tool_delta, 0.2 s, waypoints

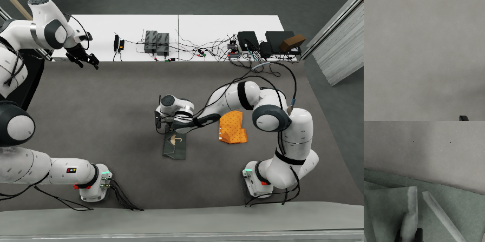R -58 983 380, 0 100 0, -15 0 99, 13. L -530 683 630, -2 100 3, 99 2 -12, 88. Camera 1060, 2 92 39, 100 -2 0

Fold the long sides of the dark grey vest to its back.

R500502497500500500487
